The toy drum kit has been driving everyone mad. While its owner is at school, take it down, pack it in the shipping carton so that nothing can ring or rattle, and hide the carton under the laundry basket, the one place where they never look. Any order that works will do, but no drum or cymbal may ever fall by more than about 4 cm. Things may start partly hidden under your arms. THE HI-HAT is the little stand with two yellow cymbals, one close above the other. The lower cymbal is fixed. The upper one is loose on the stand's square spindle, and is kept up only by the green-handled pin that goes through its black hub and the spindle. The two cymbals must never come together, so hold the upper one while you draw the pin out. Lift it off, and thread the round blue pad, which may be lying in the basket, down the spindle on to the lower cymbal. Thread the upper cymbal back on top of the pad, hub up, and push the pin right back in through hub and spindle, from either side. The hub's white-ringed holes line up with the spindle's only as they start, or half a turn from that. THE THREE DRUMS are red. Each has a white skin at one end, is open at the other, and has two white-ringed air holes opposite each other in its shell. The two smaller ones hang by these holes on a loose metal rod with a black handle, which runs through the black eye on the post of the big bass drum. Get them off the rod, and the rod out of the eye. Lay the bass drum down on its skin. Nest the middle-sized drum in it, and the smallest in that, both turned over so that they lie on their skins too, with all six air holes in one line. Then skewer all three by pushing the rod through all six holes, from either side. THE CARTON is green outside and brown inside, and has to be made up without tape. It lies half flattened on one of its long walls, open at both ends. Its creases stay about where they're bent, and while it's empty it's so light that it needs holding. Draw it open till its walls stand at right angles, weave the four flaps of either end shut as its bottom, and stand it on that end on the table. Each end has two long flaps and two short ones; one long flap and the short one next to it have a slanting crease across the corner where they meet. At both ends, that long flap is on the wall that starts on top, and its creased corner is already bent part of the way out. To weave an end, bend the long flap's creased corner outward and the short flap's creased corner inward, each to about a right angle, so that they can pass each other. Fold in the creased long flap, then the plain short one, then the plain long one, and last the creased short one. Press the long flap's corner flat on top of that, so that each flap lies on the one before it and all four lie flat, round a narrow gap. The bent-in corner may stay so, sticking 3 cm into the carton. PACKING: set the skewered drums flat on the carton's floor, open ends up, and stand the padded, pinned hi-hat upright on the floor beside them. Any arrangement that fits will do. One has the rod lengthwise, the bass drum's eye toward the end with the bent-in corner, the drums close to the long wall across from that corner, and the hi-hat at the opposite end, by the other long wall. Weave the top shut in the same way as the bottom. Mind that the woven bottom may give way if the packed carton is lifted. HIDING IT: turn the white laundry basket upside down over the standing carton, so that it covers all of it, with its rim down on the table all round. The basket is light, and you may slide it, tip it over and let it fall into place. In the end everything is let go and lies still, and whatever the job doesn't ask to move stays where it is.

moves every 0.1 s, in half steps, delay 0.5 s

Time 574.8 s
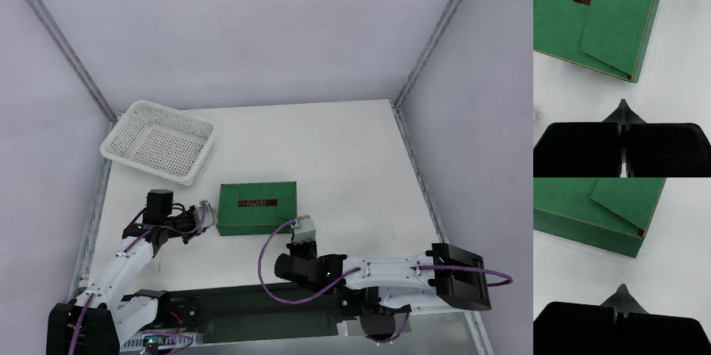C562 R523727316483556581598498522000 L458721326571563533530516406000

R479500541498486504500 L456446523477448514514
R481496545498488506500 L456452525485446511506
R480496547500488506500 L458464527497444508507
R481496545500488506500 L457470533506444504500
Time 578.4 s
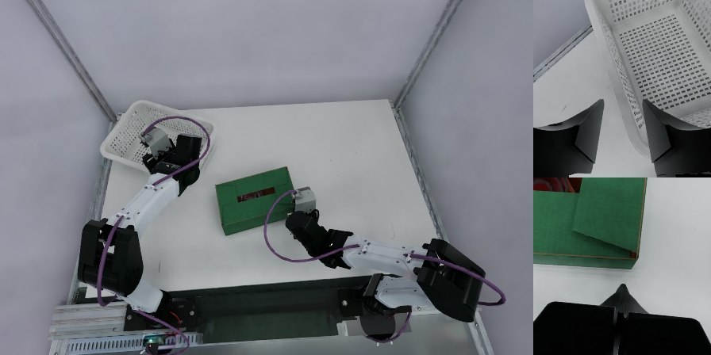C562 R525727335481557580597498525000 L417704370426542552560507580053

R494500500 L464476497509478513500
R494500500 L466476499507482513500
R494500500 L468472500507486513500
R494500500 L468472498507488513500
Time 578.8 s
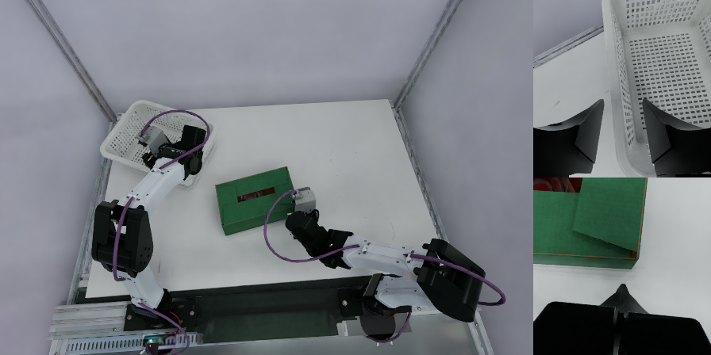C562 R525727335480557580597499525000 L413705372417539540544502590053

R494500500 L468468498507490513500
R494500500 L468470498507490513500
R494500500 L468470498505490512500
R496500500 L470470496505490514500
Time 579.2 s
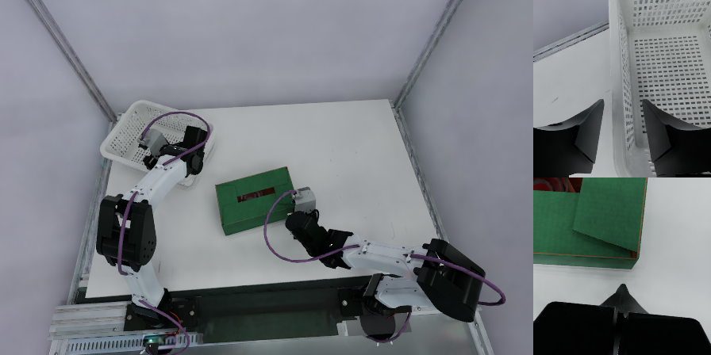C562 R525727335480557580597499525000 L412708371415539535539501592053

L470470494503490514500
L470470494503490514500
L470470494503490514500
L470470494503490514500
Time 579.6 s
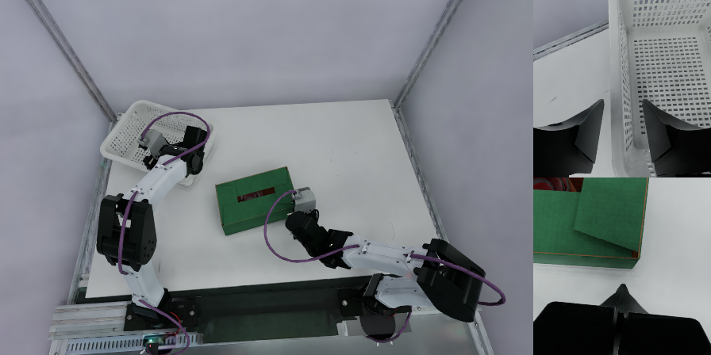C562 R525728334480558579597499525000 L412708372415539535538499592053

L470470494503490514500
L470470494503490514500
L470472494501490514500
L470472494501492514500
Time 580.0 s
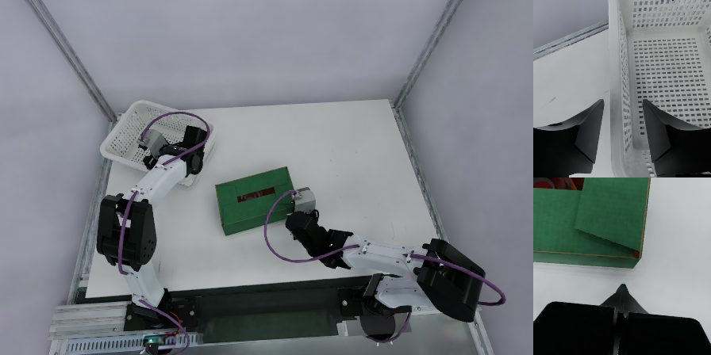C562 R524728334479558579597499526000 L412708372415539535538499593053

L470472494501492514500
L470470494501492514500
L470470494501492514500
L470470494501492514500
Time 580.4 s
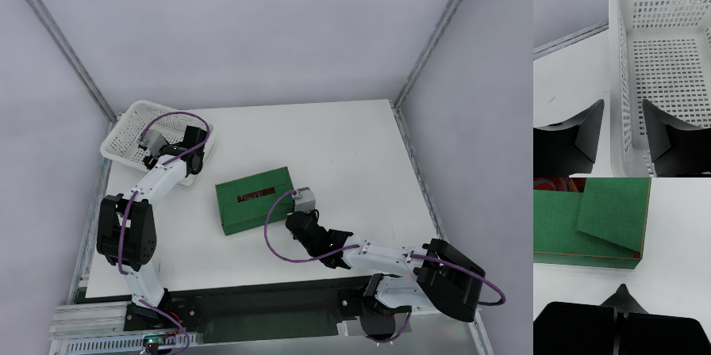C562 R524727334479557579597500526000 L412708372415539535538498593053

L470470494501492514500
L470470494501492514500
L470470494501492514500
L472472494501492512500
L480476496501494510500
L490480497502496506500
L496484500
L498484500
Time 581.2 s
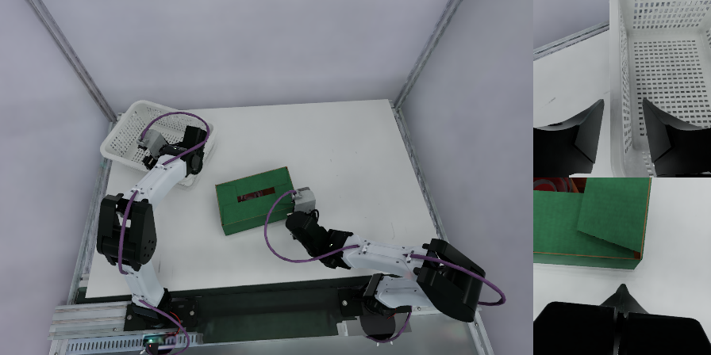C562 R524727334479557579597500526000 L411708372414538535537498593053

L498486500
L500486502
R502492498498502504500 L494494504
R504486494495506508500 L485504507
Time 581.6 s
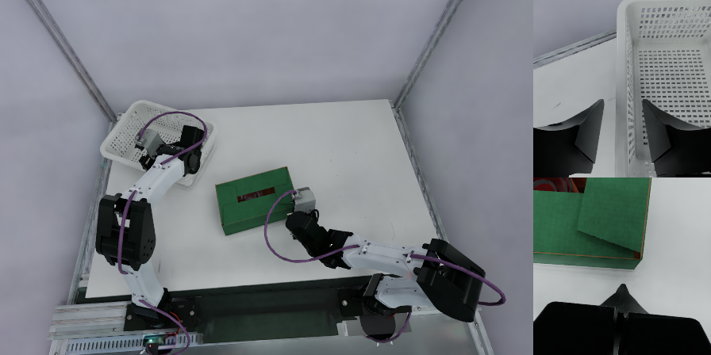C562 R524727334479557579597500526000 L409706371412534532534499594053

R511470491490512519500 L479524510
R515456485488516529500 L475542510
R519444481483520537500 L483554507
R521438482481524541500 L495556510
R522438480477526542500 L503546510
R520436479475526542500 L505536510
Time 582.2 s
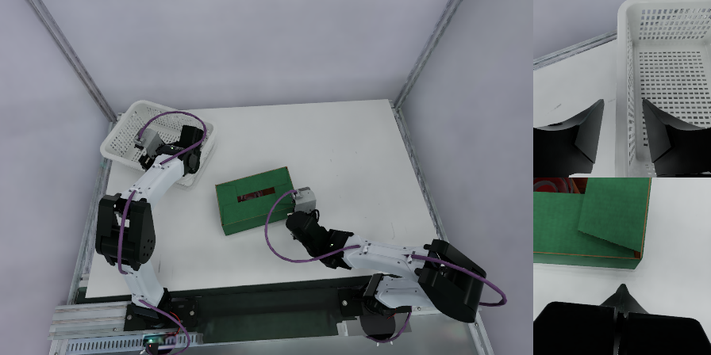C562 R524727334478557579597502525000 L408706372411534532534499594053

R520436477475526544500 L504520506
R520436477475524544500 L504512506
R520438475475524544500 L504508502
R520438475475524544500 L504508502
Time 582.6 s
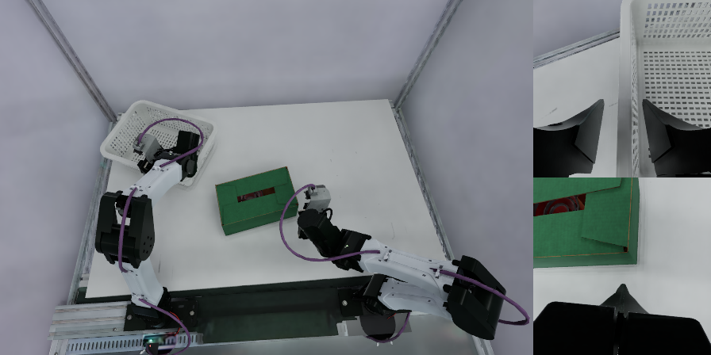C562 R527719332475557578596521516000 L405713372411533531533500594053

R513440481475524544500 L502510500
R511442487473524544500 L502508500
R504448496473524544500 L504508500
R498452504473524544500 L502510498
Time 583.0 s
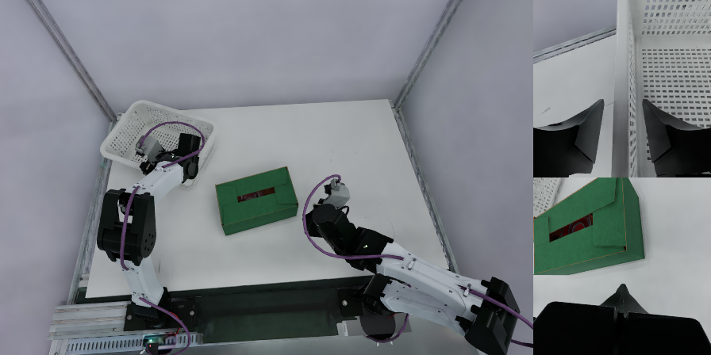C562 R530709329471558576590543502000 L405716373411533532533499594053

R491456509474522546500 L502510498
R487454513474522546500 L502510498
R485452515476522548500 L502510498
R483448517476522548500 L502508498
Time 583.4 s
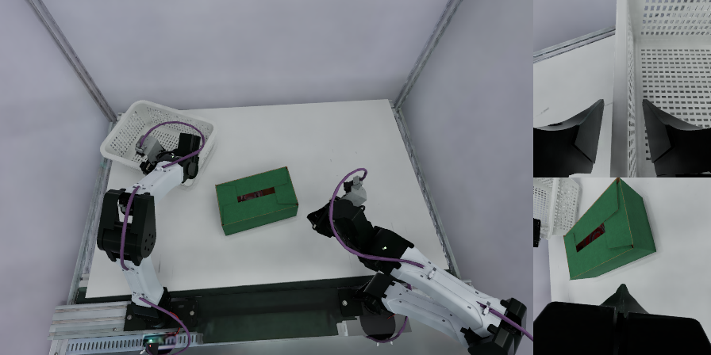C562 R533701328468558574578561486000 L405716373411532532533498594053

R483448517478522548500 L502508498
R483452517479520544500 L504506500
R485456513483516537500 L504506500
R487458513487514533500 L504506500
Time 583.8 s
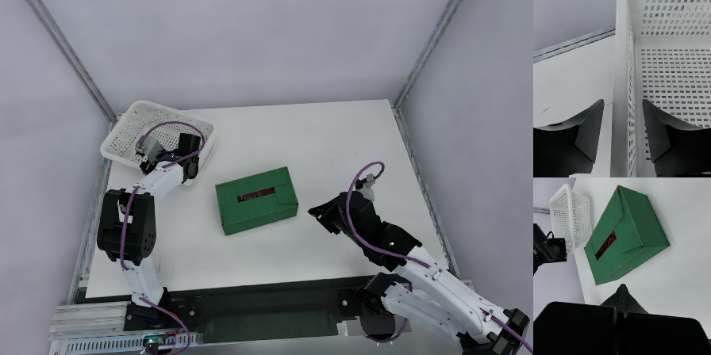C562 R533696329465559572561574469000 L405716373411532532533498594053

R489458513490512529500 L504506500
R489458515490512527500 L504506500
R489458515492510525500 L504506500
R489458515494510524500 L502504500
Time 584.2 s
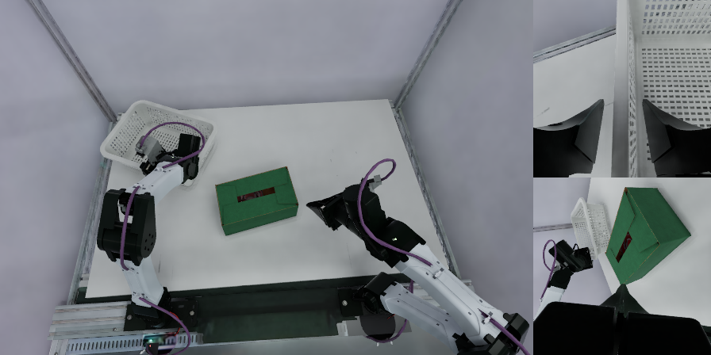C562 R531692332460559570540580456000 L405716372411532532533499594053

R491462513494510522500 L502504500
R493464514499508518500
R493466514501504514500
R495466512503502510500
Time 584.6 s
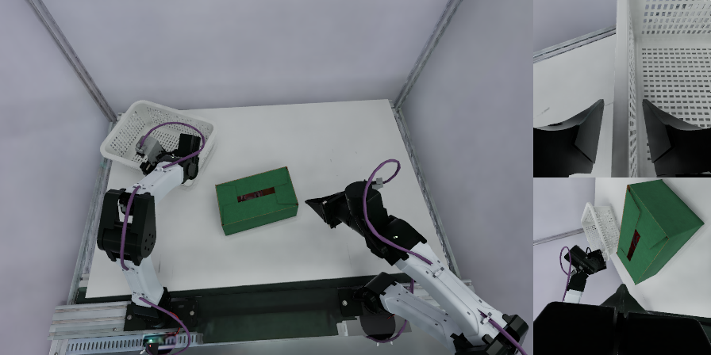C562 R531689333458559569528581448000 L405716372411532532533499594053

R495468510503502508500
R495468510506500506500
R495470510506500506500
R495470510506500504500
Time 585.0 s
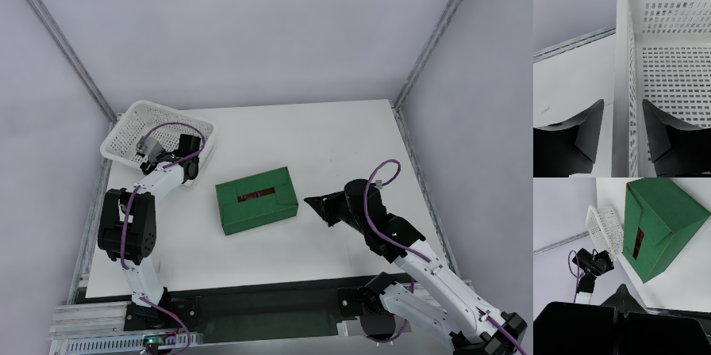C562 R530689333457559568520580443000 L405717372411533532533499594053

R495470510506500504500
R495470510506500504500
R495470510506500504500
R495470510506500504500
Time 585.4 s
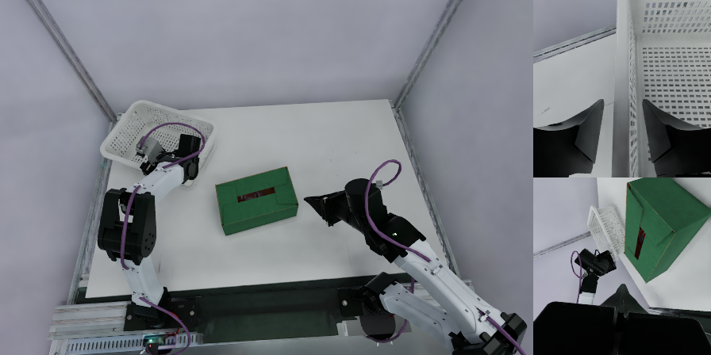C562 R530689334456559568518580442000 L405717372411533532533500594053

R495470510506500504500
R495474508506500504500
R498484506
R500494504
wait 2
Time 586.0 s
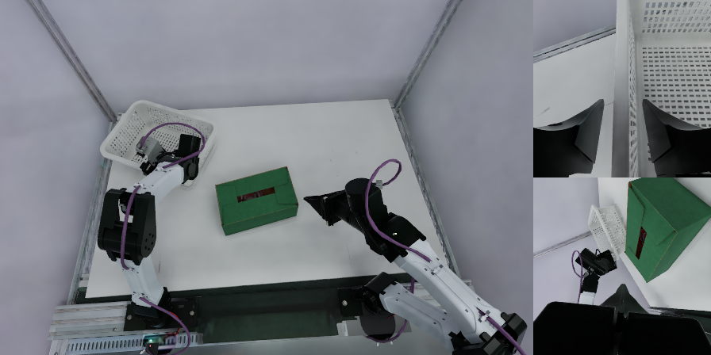C562 R530687334456558568518580443000 L405717372411533532533500594053

hold
hold
L500498500500500500460
L500498500500500500460
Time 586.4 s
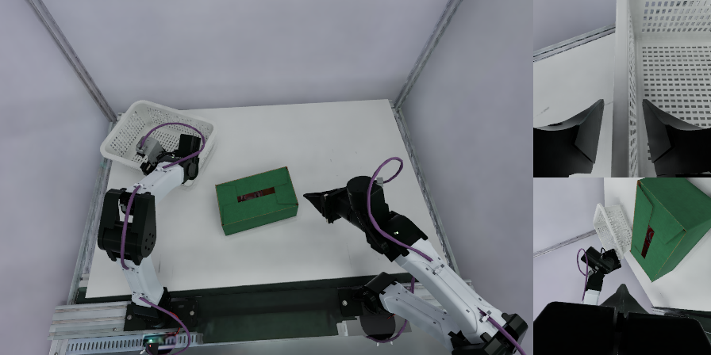C562 R529685335455557569517581444000 L405717372411533532534499594053

L500498500500500500460
L500498500500500500480
L500498500500500500481
L500500500500500500481
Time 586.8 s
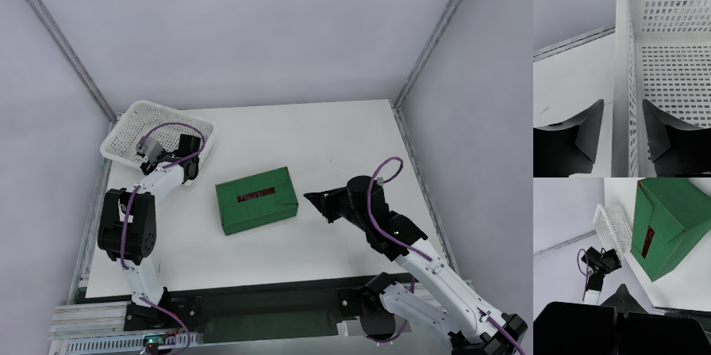C562 R529685335455556569516581444000 L405717372411533532534499594048

hold
hold
hold
hold
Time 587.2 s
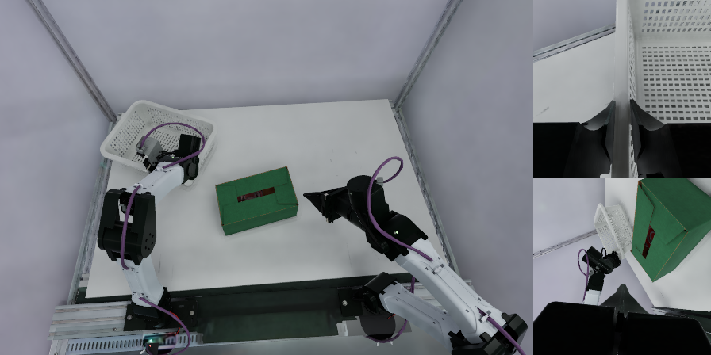C562 R529685335455556569516582444000 L405717373411533532534499594021

L494498500500506500490
L488498499500510500490
L476498496500522500490
L464498495498532500490
L454498498496542500490
L447496506494548502490
L447496516494552504490
L450496522496556506490
L456496529496560506490
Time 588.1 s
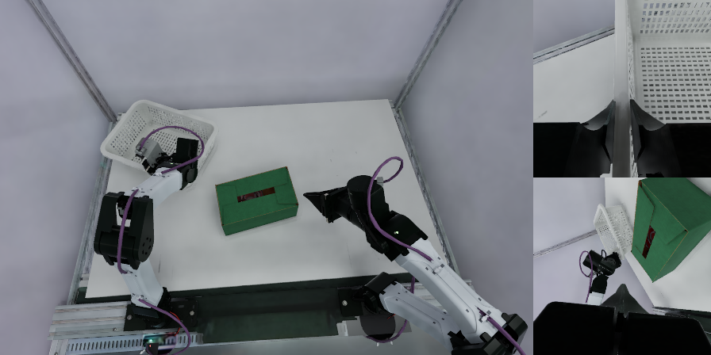C562 R529685335455556569516582444000 L404717372413532537538497592021

L462496531493562508490
L467496538493564508490
L473496540493566508490
L477496544493568508490
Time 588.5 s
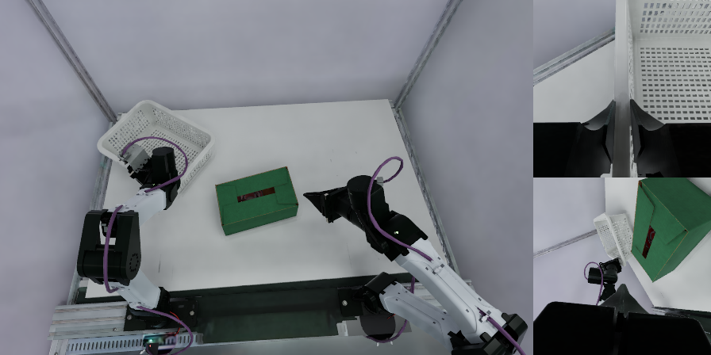C562 R529685335455556569516582445000 L395717370421532552554496584020

L480496551495570508490
L483496559495570508490
L485496567497570510490
L489494571497570510490
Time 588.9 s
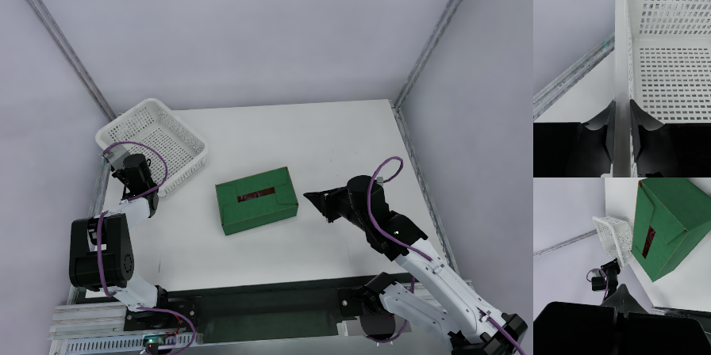C562 R529685335455556569516582445000 L385717373434532568571496571020

L493494568497566510490
L500494556497556510490
L502494546497548510490
L505494539497542508490
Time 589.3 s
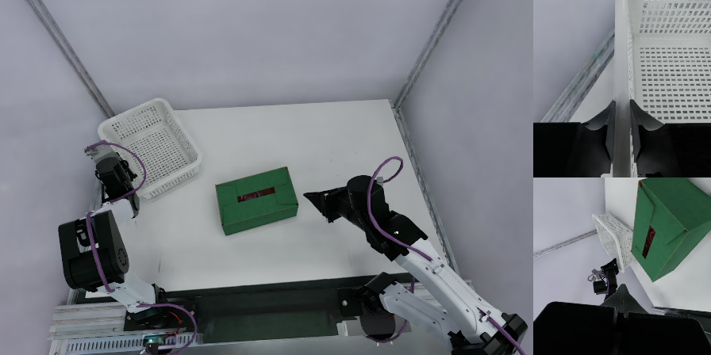C562 R529685335455556569516582445000 L378717377451533581585496553020

L503496534499538508490
L502496530499532508490
L502496526499528508490
L500494526499528508490
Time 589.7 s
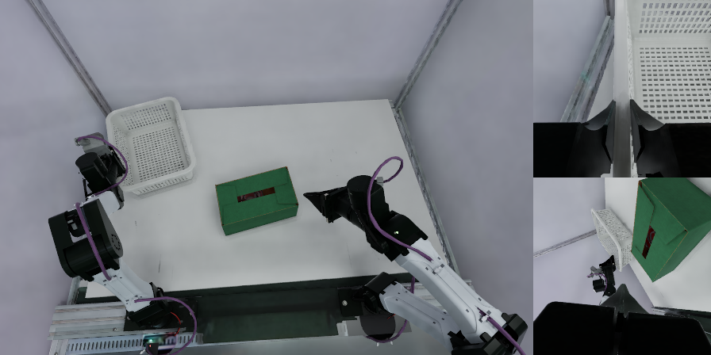C562 R529685335455556569516582445000 L373717385471532590595496532020

L498494526499526508490
L496494524499524508490
L499494518499520508490
L501494512501516508490
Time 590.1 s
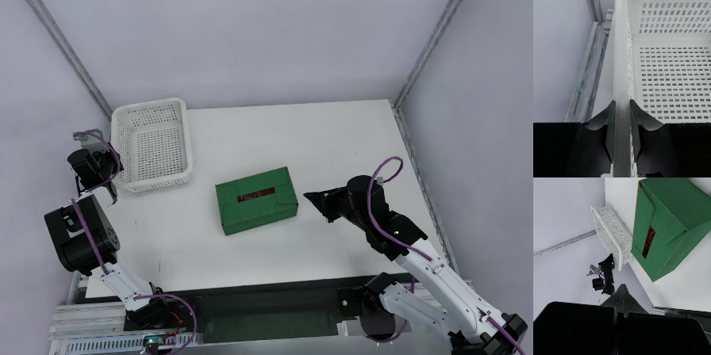C562 R529685335455556569516582445000 L373717389482532593598496520020

L503496510501514508490
L503496508501512508490
L503496508501512508490
L503494508501512508490
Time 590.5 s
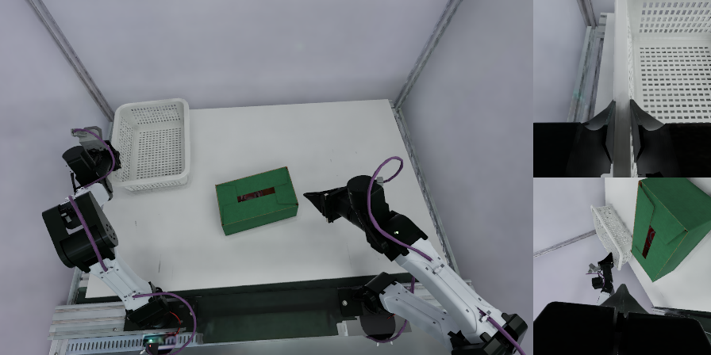C562 R529685335455556569516582445000 L372717392489533594599497513020

L503496508501512508490
L503494508501512508490
L503496508501512508490
L503496508501512508490
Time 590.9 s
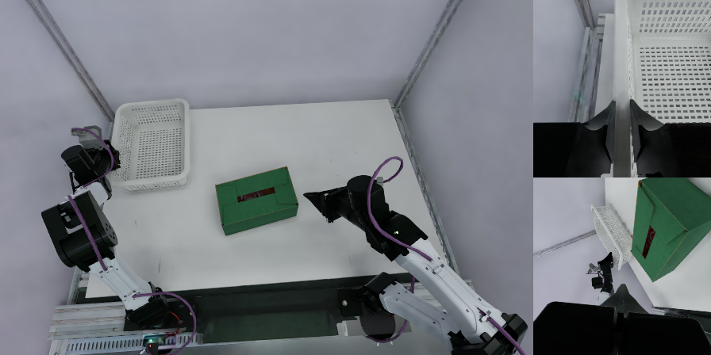C562 R529685335455556569516582445000 L372717392490533594599497512020

L503496508501512508490
L503494508501512508490
L503496508501512508490
L503496508502510506490
L501496508502508506490
L499496508502508506490
L499496508502508506490
L501496508502508506490
L499494508502508506490
L501496508502508506490
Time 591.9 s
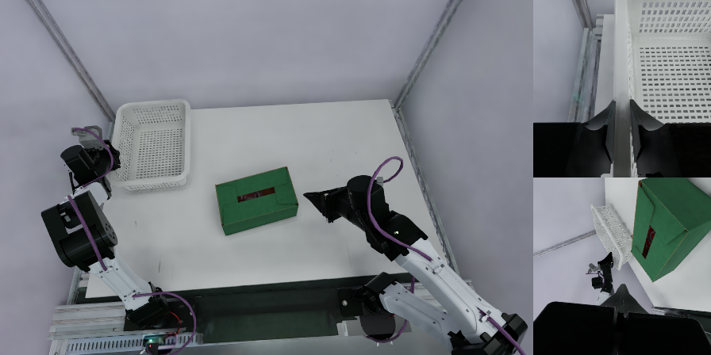C562 R529685335455556569516582445000 L372717392491532594599497510020

L501494508502508506490
L502494506501508508490
L502494506501508508490
L502496506502508506490
L502494506502508506490
L510480507501508514490
L517466507500506522490
L533442509499506534490
L544418505498504546490
L550412506498506550490
L556410506498504552490
L558416504498502548490
L550426500497498542490
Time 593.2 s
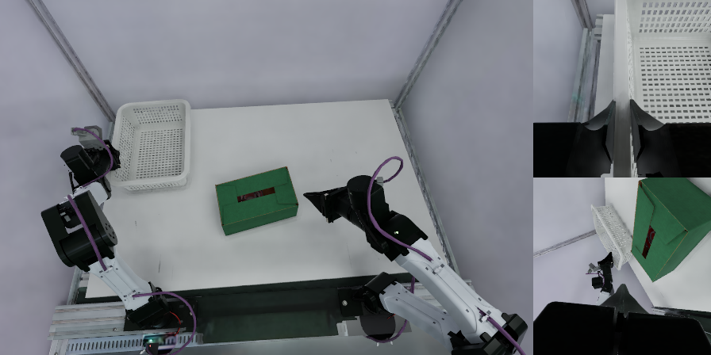C562 R529685335455556569516582445000 L372717392492532594599498510020

L556426502497498544490
L562424503499498544490
L556430504499498542490
L562428507499498542490
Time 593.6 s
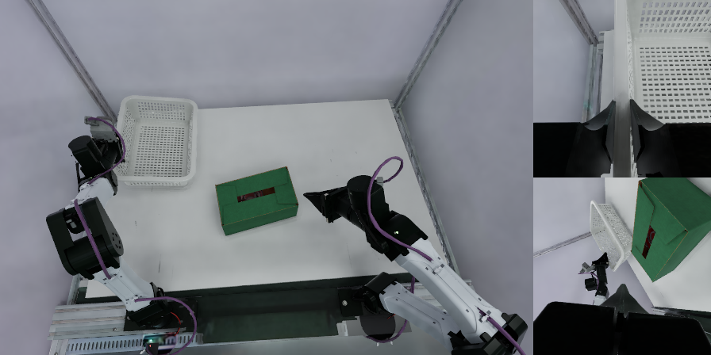C562 R529685335455556569516582445000 L379706394488531594598518507020

L565428511499498542490
L560434509499498538490
L565432511501500540490
L567432511501500540490
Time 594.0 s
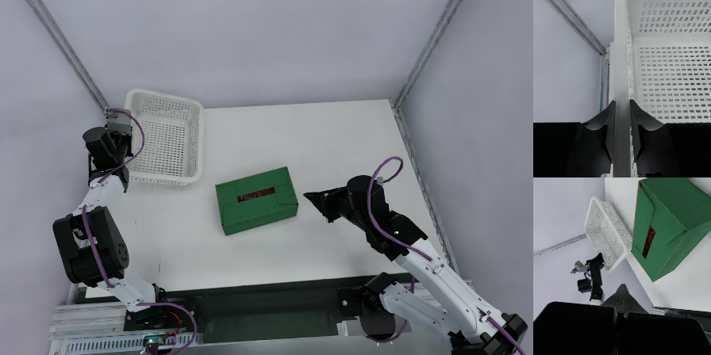C562 R529685335455556569516582445000 L388697394482530594593537506020

L567434509501502536490
L576434508503508536490
L580436506505512537490
L576440506508514533490
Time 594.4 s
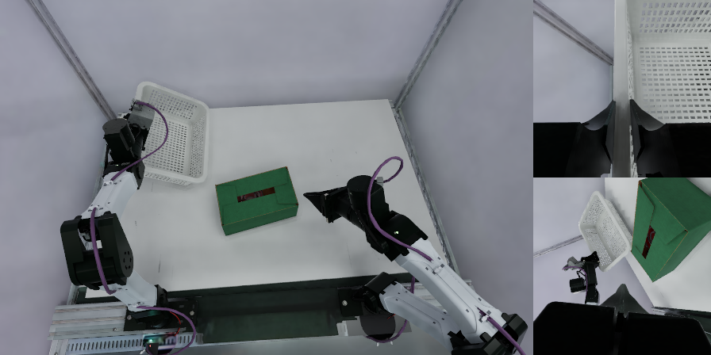C562 R529685335455556569516582445000 L398690397479527594584555503020

L584442502510522533490
L590442499512530531490
L589446491514538529490
L590450483516546527490
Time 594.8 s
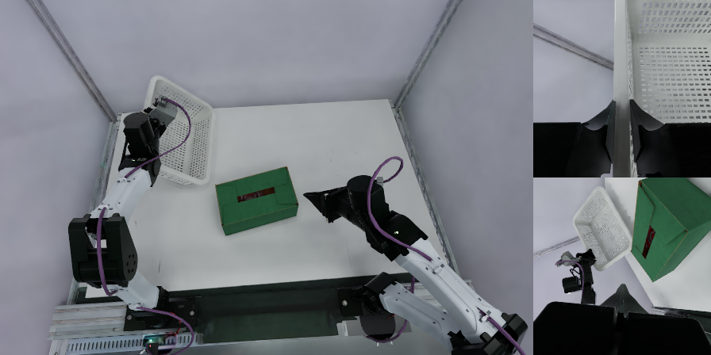C562 R529685335455556569516582445000 L408685399477524594572570499020

L588452477516552523490
L590454475518556521490
L598454475519560519490
L604454472521562518490
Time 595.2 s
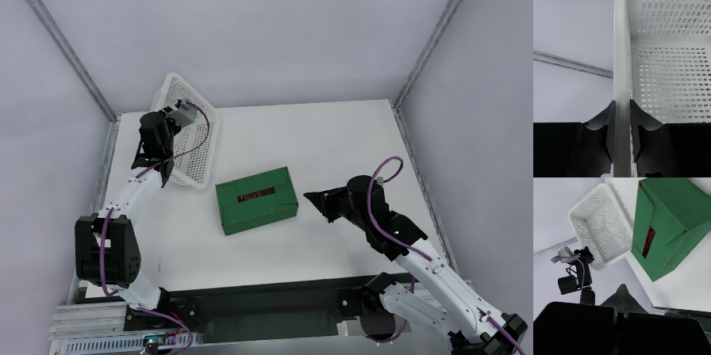C562 R529685335455556569516582445000 L419682400483521596557582492020

L611454470521566514490
L615454467521568514490
L617456467521568512490
L619456465521570510490
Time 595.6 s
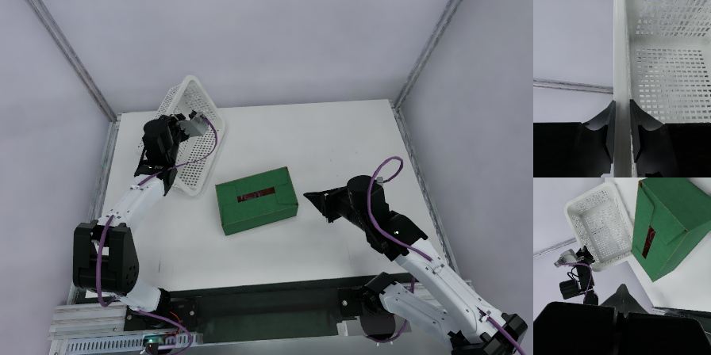C562 R529685335455556569516582445000 L427680397499518598542589484020

L619456463520570506490
L619456463520570504490
L619458461518570501490
L619460463516572499490
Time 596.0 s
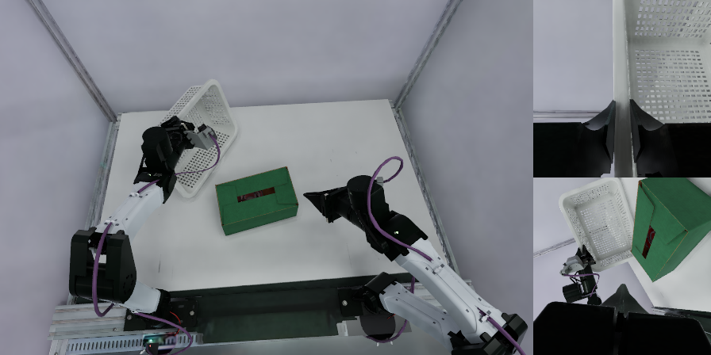C562 R529685335455556569516582445000 L437679395522516596529593478020

L617464463516570499490
L617466465516570497490
L606472454522560500490
L597478441526550502490
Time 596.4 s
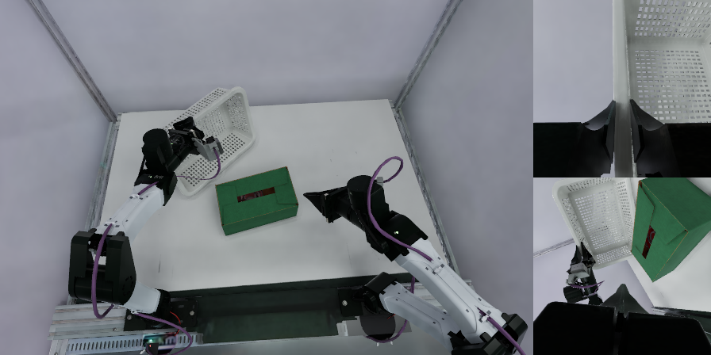C562 R529685335455556569516582445000 L450678392547514587518595475020

L578484422534536505490
L563490409542524507490
R488502501 L552494398543516509490
R476506502 L546500399541512509490
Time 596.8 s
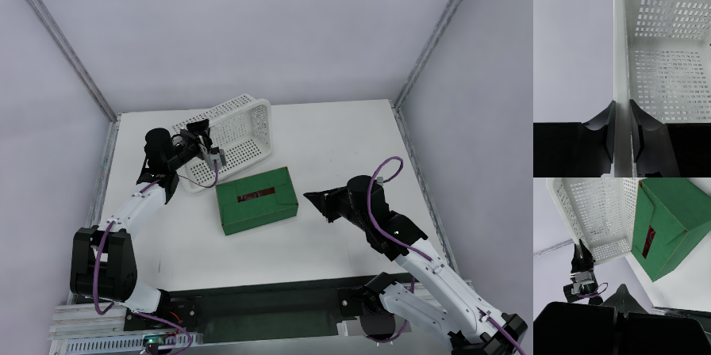C562 R529685335455556569516582445000 L462678389569512571510596474020

R450512504 L539504415536508507490
R427514508 L532506426532504506490
R417516514502506504500 L525506436528502504490
R416514524502510506500 L523508440526500504490
